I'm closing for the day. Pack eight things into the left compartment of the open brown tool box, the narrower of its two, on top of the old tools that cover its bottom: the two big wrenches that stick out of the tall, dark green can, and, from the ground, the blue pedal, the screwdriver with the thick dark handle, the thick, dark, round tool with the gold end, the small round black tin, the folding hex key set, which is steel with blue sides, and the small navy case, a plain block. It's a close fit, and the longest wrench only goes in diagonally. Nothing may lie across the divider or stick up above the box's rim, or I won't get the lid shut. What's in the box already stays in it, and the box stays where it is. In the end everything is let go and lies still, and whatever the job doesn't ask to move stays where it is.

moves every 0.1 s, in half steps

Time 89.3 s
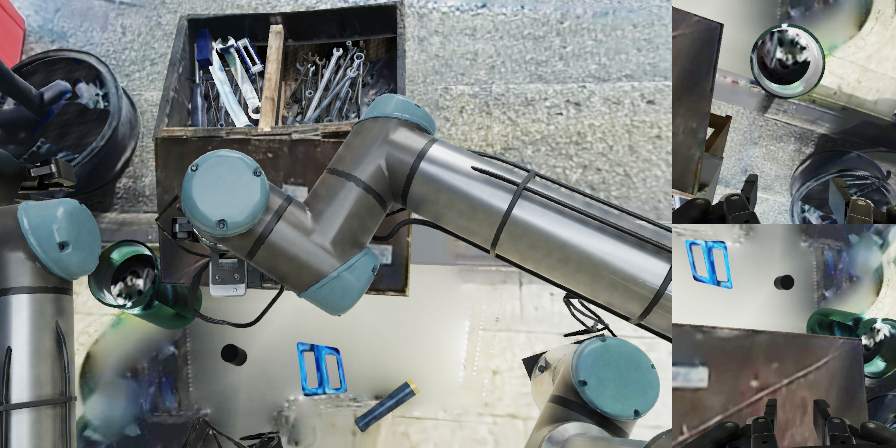C568 R443682309469593521405470494034 L378669330493594533402500479061

R598544361498504506500
R566532408
R539520446
R520510472
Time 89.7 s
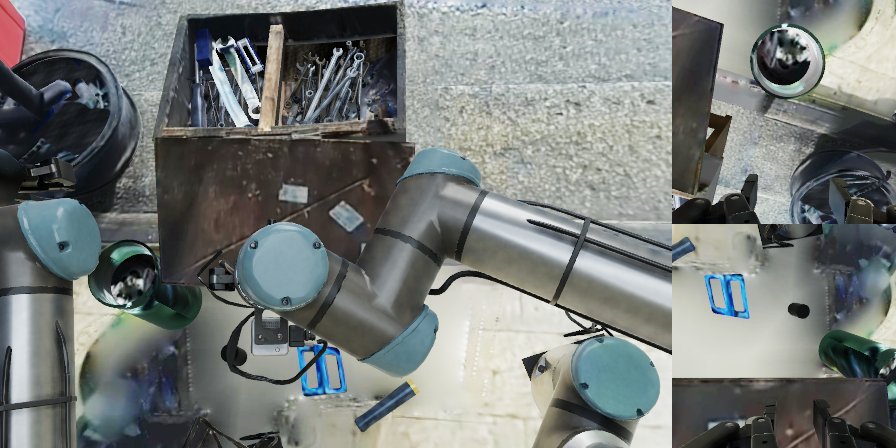C568 R452686296468592521405468495034 L378669330493594533402500479061

R508504486
R502502494
hold
R495498503
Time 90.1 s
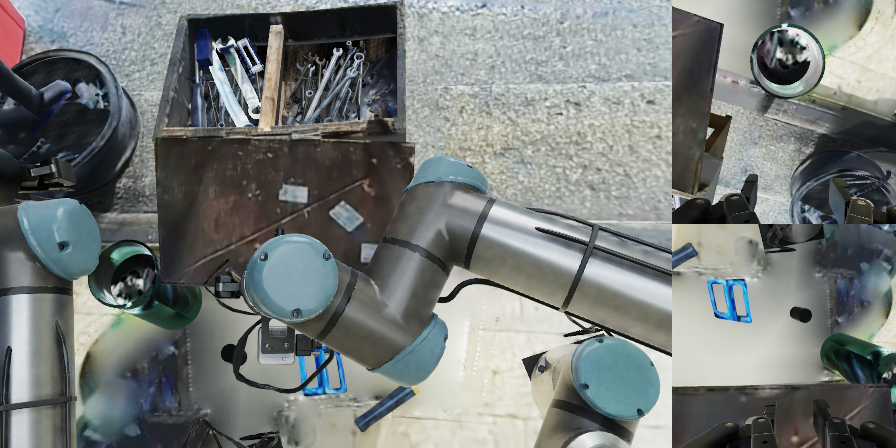C568 R453687294467592521406467496034 L378669330493594533402500479061

R495498505
R494498507
R494498507
R494498507
R494498507
R494498507
R494496507
R497498505
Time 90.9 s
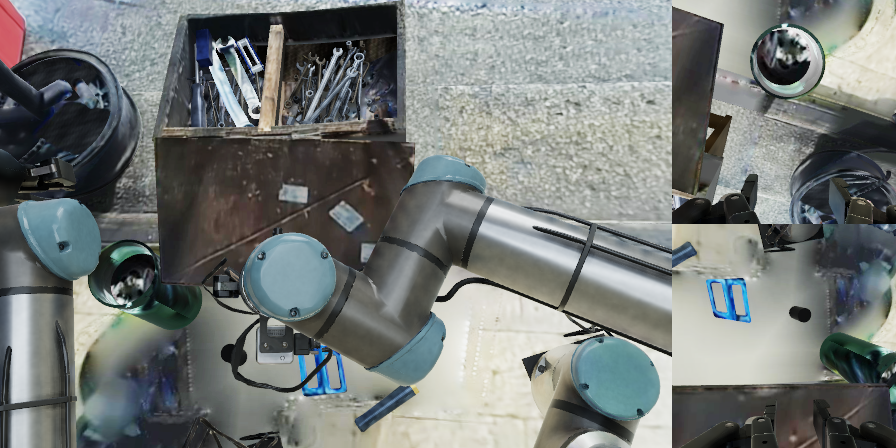C568 R453687294467592521406467495034 L378669330493594533402500479061

hold
hold
R496534493502500494500
R487618472502498484500
R486732436508496469500
